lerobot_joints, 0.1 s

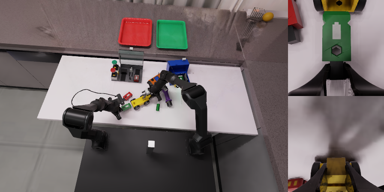R joints 29 127 -85 32 59 71, 309 1 32, -24 41 -88, -86 -51 0, 22. L joints -9 82 -19 -58 25 103, 198 195 35, 23 -35 -91, -85 -52 -2, 16. Camera -179 37 995, 46 0 -89, 5 -100 2
{"right_j1.pos": 28.5, "right_j2.pos": 126.6, "right_j3.pos": -85.2, "right_j4.pos": 32.3, "right_j5.pos": 59.4, "right_j6.pos": 70.8, "right_grip.pos": 22, "left_j1.pos": -8.5, "left_j2.pos": 81.7, "left_j3.pos": -18.7, "left_j4.pos": -58.1, "left_j5.pos": 24.8, "left_j6.pos": 103.1, "left_grip.pos": 16}

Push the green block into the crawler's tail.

{"right_j1.pos": 28.5, "right_j2.pos": 126.6, "right_j3.pos": -85.2, "right_j4.pos": 32.3, "right_j5.pos": 59.4, "right_j6.pos": 70.8, "right_grip.pos": 0, "left_j1.pos": -8.7, "left_j2.pos": 82.2, "left_j3.pos": -18.8, "left_j4.pos": -58.2, "left_j5.pos": 25.6, "left_j6.pos": 103.0, "left_grip.pos": 0}
